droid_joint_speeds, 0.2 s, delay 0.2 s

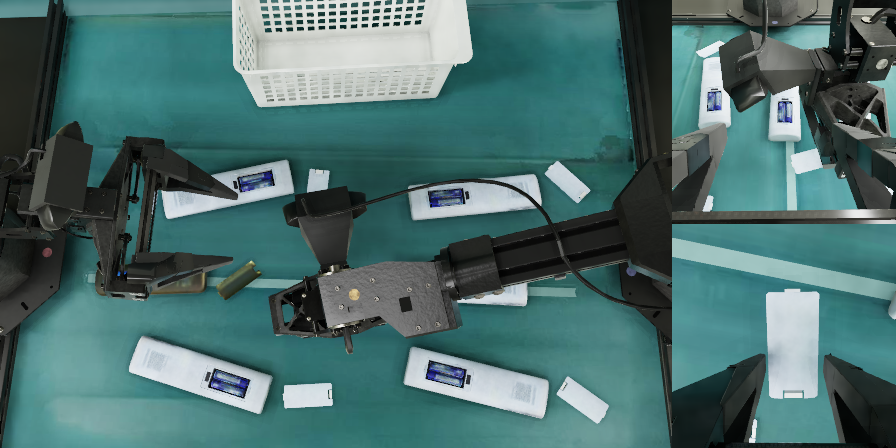R joints 11 29 -8 -7 70 92, -65 0 65, 11 0 -99, 18 -98 2, 27. L joints -1 -34 63 0 -16 -2, -10 121 233, -3 -97 -23, -100 2 3, 56. Camera -164 3 809, 26 0 -96, 1 -100 0

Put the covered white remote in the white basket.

[-0.02, -0.37, 0.57, 0.01, -0.33, -0.76, 0.64, -0.01, 0.32, -0.15, 0.03, 0.03, -0.02, 0.00]
